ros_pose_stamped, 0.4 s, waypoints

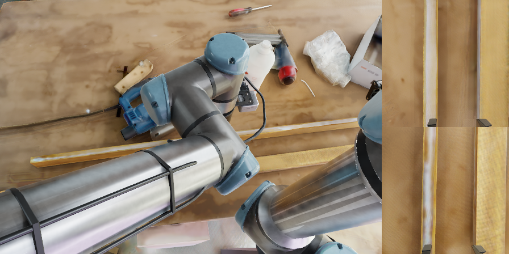R 361 -574 95, -11 0 -99, -99 -7 11, 41. L 332 -106 94, -11 -1 -99, -99 -7 11, 41. Camera 76 5 755, 40 -9 -91, -9 -99 6
right_pose: {position: {x: 0.3612, y: -0.5740, z: 0.0947}, orientation: {x: 0.731, y: -0.681, z: -0.038, w: 0.039}}
right_gripper: {position: 0.0409}
left_pose: {position: {x: 0.3320, y: -0.1064, z: 0.0945}, orientation: {x: 0.730, y: -0.681, z: -0.039, w: 0.041}}
left_gripper: {position: 0.0413}

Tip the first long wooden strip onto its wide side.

right_pose: {position: {x: 0.3825, y: -0.5693, z: 0.1026}, orientation: {x: 0.732, y: -0.682, z: -0.001, w: -0.001}}
right_gripper: {position: 0.0460}
left_pose: {position: {x: 0.3568, y: -0.1411, z: 0.1018}, orientation: {x: 0.732, y: -0.682, z: 0.000, w: 0.000}}
left_gripper: {position: 0.0463}
